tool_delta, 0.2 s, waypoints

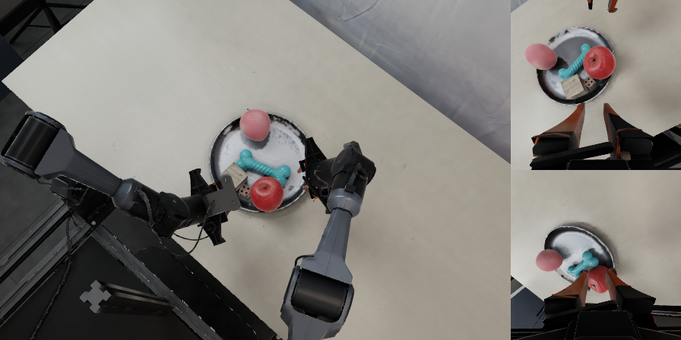R 116 1063 306, -29 94 18, 32 28 -91, 31. L -72 1073 252, 38 87 31, 33 19 -93, 32. Camera 1177, 0 96 29, 100 0 0

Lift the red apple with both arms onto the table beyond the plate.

R498497506498496501499 L503505500501501501499
